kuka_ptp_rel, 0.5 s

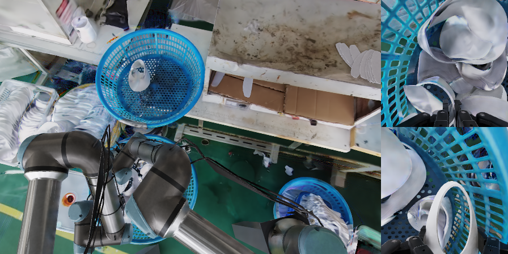R joints 133 -4 55 -134 -112 142, 518 229 -475, 19 -35 -92, 97 -8 23, 69. L joints 82 2 130 -227 -109 131, 283 313 -490, 3 -33 -94, 63 -72 27, 11. Camera 146 -13 779, 34 -7 -94, -23 -97 -1

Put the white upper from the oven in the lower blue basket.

R: PTP_REL {A1 -0.08, A2 2.65, A3 -2.82, A4 0.19, A5 0.16, A6 -0.09}
R: GRIP(29.1)
L: PTP_REL {A1 0.04, A2 0.05, A3 -0.04, A4 -0.08, A5 -0.01, A6 0.03}
L: GRIP(0.0)
